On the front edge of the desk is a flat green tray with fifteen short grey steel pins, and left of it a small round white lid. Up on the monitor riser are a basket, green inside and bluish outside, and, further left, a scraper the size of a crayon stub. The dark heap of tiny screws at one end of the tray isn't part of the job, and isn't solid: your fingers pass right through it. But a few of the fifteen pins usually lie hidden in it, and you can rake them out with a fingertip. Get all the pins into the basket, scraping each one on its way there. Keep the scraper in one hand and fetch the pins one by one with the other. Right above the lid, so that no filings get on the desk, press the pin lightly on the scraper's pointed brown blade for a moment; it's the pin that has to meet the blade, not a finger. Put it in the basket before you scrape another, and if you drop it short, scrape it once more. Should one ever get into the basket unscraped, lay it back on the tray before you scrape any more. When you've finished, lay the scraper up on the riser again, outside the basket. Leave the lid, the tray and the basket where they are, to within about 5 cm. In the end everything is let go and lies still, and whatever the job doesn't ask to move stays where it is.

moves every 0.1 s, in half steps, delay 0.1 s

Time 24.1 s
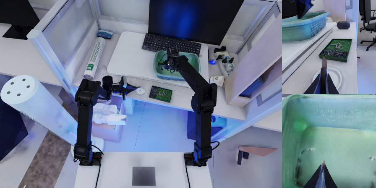C559 R551704426506580560600500490004 L495722393599508513513507401011

R520516520500510500497 L498506504
R512514521500508500497 L498504504
R510518519 L498506504
R510514515500504498497 L498506504
R512506515500504500497 L498504504
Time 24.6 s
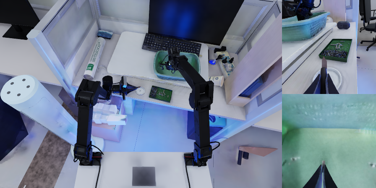C559 R554711430509582557599499486004 L495721393599508513513507401011

R509502513 L498506504
R507502509500504500497 L498504504
R503502510 L498504504
R503502510 L498506504
R505502512502504500497 L498506504
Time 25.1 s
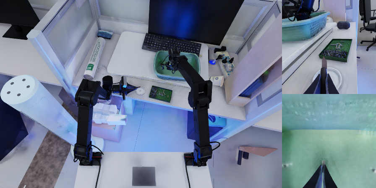C559 R556715431510583555599499484004 L495721393599508513513507401011

R503494512 L498504504
R501490506 L498504504
R500486504 L498506504
R500486504 L498506502
R500488504 L498506504
R502488504 L498504504
R500488504 L498504504
R500486504 L498506504
R500488504 L498506504
R500488504 L498506504
R502486504 L498504504
R502488504 L498506504
R500488504 L498504502
R500486504 L498504502
R502488504 L498504502
R500488504 L498504502
R500486504 L498504502
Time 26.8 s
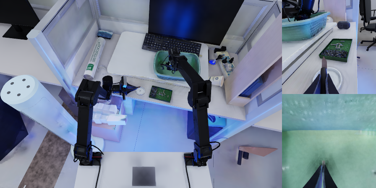C559 R556716432510583555599499484004 L494722393599508514513507401011

R500486504 L498504502
R500488504
R500488504
R500486504
R500488504
R500488504
R500488504
R500488504
R500486504
R500488504
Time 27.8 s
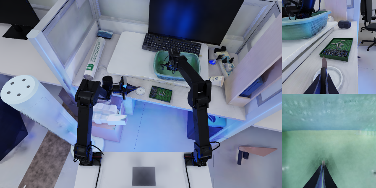C559 R556715432511582556599499483004 L494722393599509515514507401011

R500492502
R500494500
R500494502
R500492502502500500514
R500488502502500500510
R496448484511504505506
R493410467519508508500
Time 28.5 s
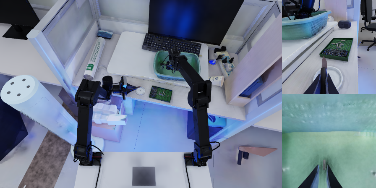C559 R557714431511582555598499482013 L494722393599509515514507401011

R489388449527510511500
R482392440529510513500
R483426433521506512500
R488446437517506510500
R488458439515504509500
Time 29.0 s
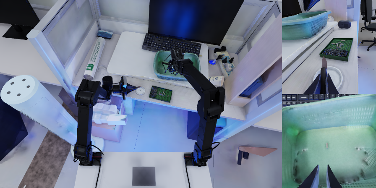C559 R554695416508573568597510477013 L494722393599509515514507401011

R488470437515504509500
R485480433513502509500
R487486435511502509500
R488508441507502505500
R489530447
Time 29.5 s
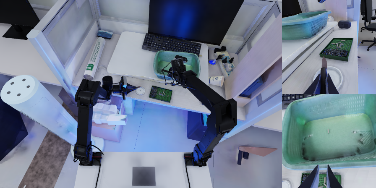C559 R551692400506569572596517477013 L494722393599509515514507401011

R489542451500502502500
R490546461496502500500
R493552469496502498500
R495558468494502497500
R495562470491502495500
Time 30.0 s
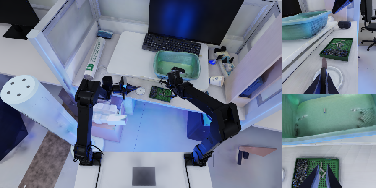C559 R549706389507573568596514475013 L494722393599509515514507401011

R493564475491502495500
R494562477491500495500
R497540486496500496500
R497530490496500496500
R497530490496500496500
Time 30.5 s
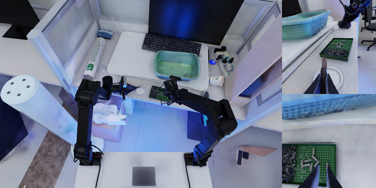C559 R548718384510577563596509475013 L494722393599509515514507401011

R497534486493500495500
R499528490495500494500
R499522492
R501518494498500498500
R499514494498500498500
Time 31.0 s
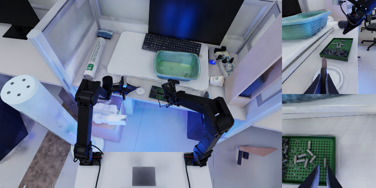C559 R548724381511579560597505475013 L494722393599509515514507401011

R497514494498500498500
R497516494496500496500
R499516494
R502508496
hold
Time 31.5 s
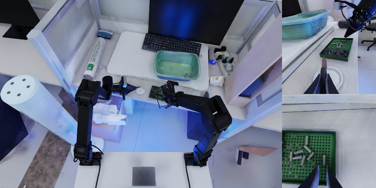C559 R548727380512581558597503475013 L494722393599509515514507401011

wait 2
R502508502
R500512504498502498500
R501516506
R503514508496502498500
R503512508
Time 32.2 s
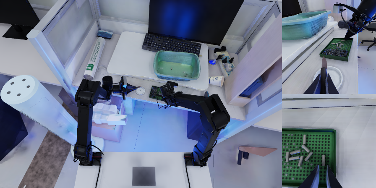C559 R548730381513581557597502475013 L494722393599509515514507401011

R501512508498502498500
R503514508498502498500
R503512506498500498500
R500500500500500500500
R500500500
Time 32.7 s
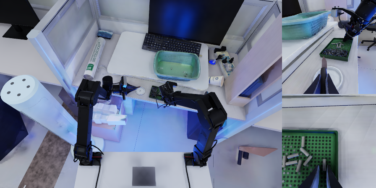C559 R548732382515581556597500474013 L494722393599509515514507401011

hold
hold
R500500500500500500487
R500500500500500500487
hold
hold
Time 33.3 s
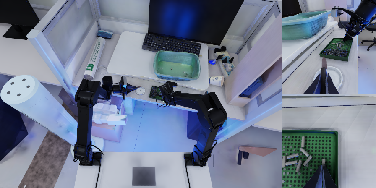C559 R548732382515581556597500474004 L494722393599509515514507401011

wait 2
R502484496498500500497
R501466490496500498497
R474448497496484502497
R448440507499470506497
R431452509494458505497
R426464508492454501497
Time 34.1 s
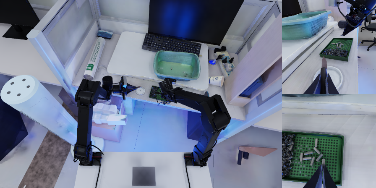C559 R541721383506583556599502487004 L494722393599509515514507401011

R426478508492454499497
R424486506490454497497
R422488506491456495497
R420486508491456495497
R448494503494470497497
